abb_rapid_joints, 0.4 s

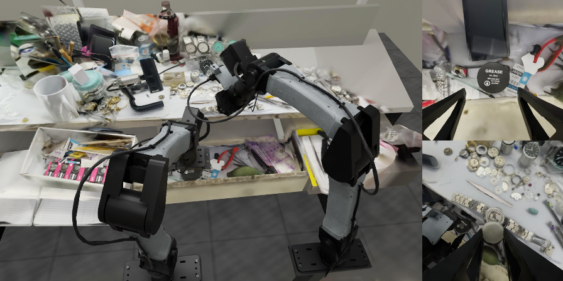R joints 33 106 107 -59 0 -1, 391 22 222, 44 29 -85, 55 -83 1, 35. L joints -19 86 54 -43 -5 -17, 292 145 67, 27 -1 -96, -3 -100 0, 88. Camera -221 122 812, 63 -6 -77, -9 -100 0
T_ROB_R: MoveAbsJ [32.8,106.2,106.7,-58.6,0.0,-0.7], vmax, fine, tool0;
T_ROB_R: g_MoveTo 34.6;
T_ROB_L: MoveAbsJ [-18.9,85.7,54.4,-43.4,-4.7,-16.9], vmax, fine, tool0;
T_ROB_L: g_MoveTo 87.6;

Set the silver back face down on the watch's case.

T_ROB_R: MoveAbsJ [32.4,109.0,109.1,-58.3,-0.2,-0.8], vmax, fine, tool0;
T_ROB_R: g_MoveTo 31.0;
T_ROB_L: g_MoveTo 88.4;
